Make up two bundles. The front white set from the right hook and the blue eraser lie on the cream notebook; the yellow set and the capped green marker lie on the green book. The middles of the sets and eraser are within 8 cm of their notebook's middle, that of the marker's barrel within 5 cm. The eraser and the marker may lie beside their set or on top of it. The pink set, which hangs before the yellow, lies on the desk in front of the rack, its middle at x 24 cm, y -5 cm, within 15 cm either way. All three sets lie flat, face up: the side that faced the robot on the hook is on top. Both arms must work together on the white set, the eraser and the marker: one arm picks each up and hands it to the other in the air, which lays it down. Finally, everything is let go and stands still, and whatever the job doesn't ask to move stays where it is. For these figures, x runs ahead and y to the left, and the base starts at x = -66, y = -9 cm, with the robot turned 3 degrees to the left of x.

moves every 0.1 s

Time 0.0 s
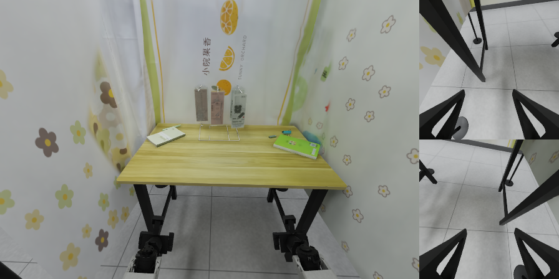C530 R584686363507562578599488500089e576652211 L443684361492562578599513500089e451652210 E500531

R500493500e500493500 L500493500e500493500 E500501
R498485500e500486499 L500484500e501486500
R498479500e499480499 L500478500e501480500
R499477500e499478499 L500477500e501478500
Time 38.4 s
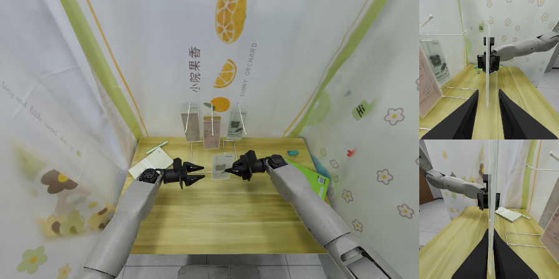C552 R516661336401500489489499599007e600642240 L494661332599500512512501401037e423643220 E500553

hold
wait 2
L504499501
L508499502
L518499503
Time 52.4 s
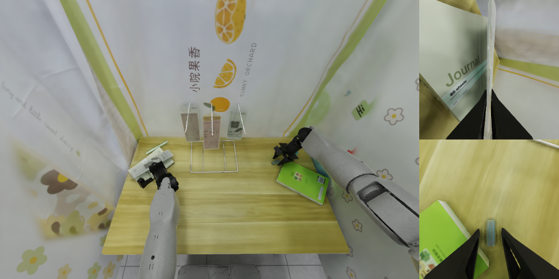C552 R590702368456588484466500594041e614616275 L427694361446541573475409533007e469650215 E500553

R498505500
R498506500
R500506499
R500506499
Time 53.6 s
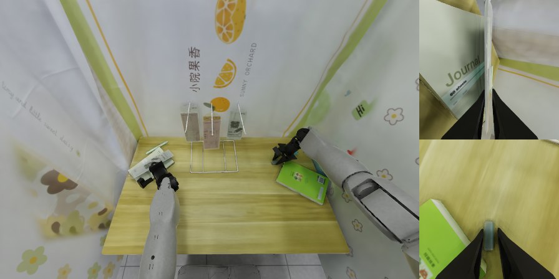C552 R590704369456588484465500594020e612616277 L427693361446541573475409533023e468650215 E500553

R501502497500500500474 L501499499498500498524
R501502497500500500486 L502500498495500497506e484500499
R501502497500500500486 L506501492487500491500e478500499
R501502497500500500486 L506500489481501486500
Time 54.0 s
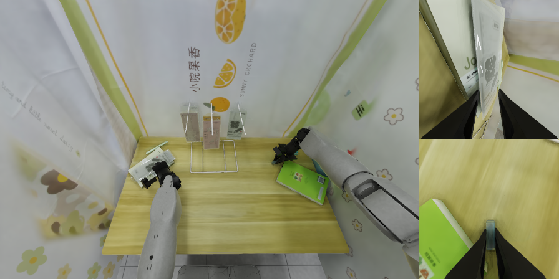C552 R590704369456588484465500594015e612616276 L433697359452557566466418546037e465650215 E500553

R500486497 L501493483486499490500
R499471496 L509494479492499495500
R485466491498502508490 L518487477498502498500
R478468488497505515490 L528484474501505498500
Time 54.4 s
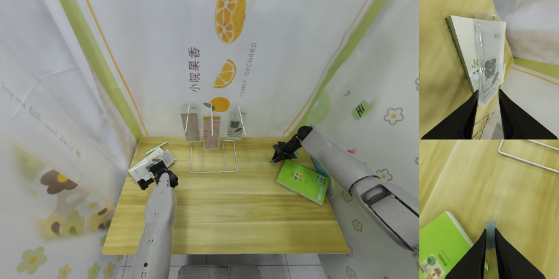C552 R584695367448584484467497594015e617617271 L435691352456565562462424552037e462650209 E500553

R463476481495507523490 L537483477507514498500
R451485473493507527490 L543482482513523498500
R447492467492506528490 L547485481515527498500
R443491467492506529490 L544487478514526500500
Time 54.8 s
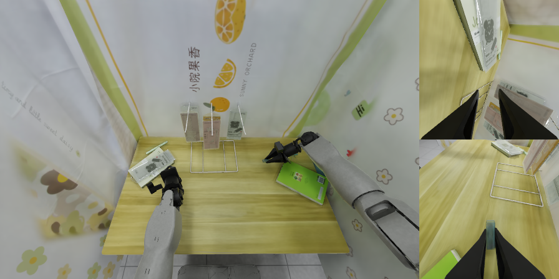C552 R568686359419557487481494598015e617624262 L455683346481551584476415546037e459649193 E500553

R443485470493506529490e490521472 L541486479513526500500
R446482471494505528490e490519472 L540483481513526499500
R449479469493505528490 L540480482514527499500e472491478
R448474469493505531490 L540479482514527499500e471491484
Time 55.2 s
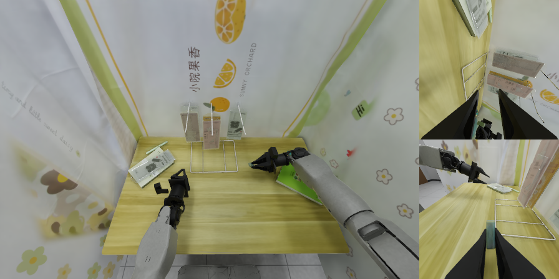C552 R547677349402518493492497600015e612633251 L472675340515531594490406533037e448646182 E500553

R446472465492504532490 L540478481514528498500
R444473461492502531490 L540477480513529498500
R446470461493502531490 L534478481512528499500
R449468463493502531490e468518465 L532476483512526499500
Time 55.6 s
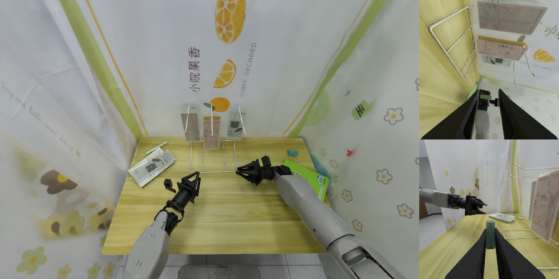C552 R526666336404473499497506600015e600642238 L490666332552512584496401517037e436644181 E500553

R455475472495501523490e474512476 L531483489508518500500e486498511
R459485480497500514490 L531488496505511500500
R474489493499501507490 L525493499502505499500
R484491499 L520496499
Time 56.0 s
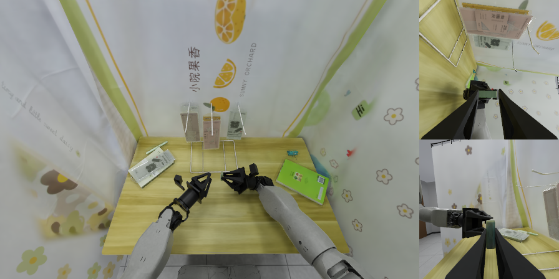C552 R511661329410456502496511599015e591646231 L501662329564506576497401510037e433644185 E500553

R495496500 L507499501
R500497500 L501498502
R500497500
R500498500
R500497500
R501497500
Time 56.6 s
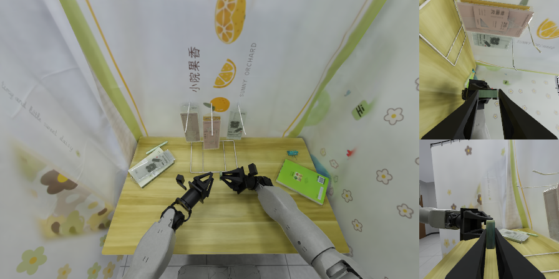C552 R511661329410456502497511599015e591646231 L502662329564505576496401510037e435644185 E500553

R501497500
R500498500
R500498501
R500498500
R500498500
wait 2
L502499500500500500539
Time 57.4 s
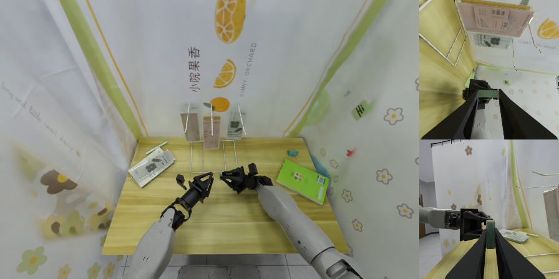C552 R511660329410456502497511599015e591646231 L502662329564506576497401510044e435644185 E500553

L504499501500500500539
L509500502500500500524
L512501503500500500506
L518500502
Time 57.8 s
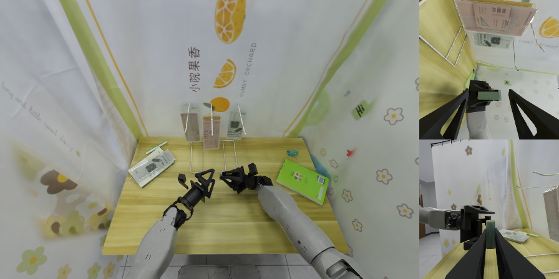C552 R511660329410456502497511599015e591646231 L505663330564506576497401510075e436645186 E500553

L520498501
L515498501
L510498501
L504499501
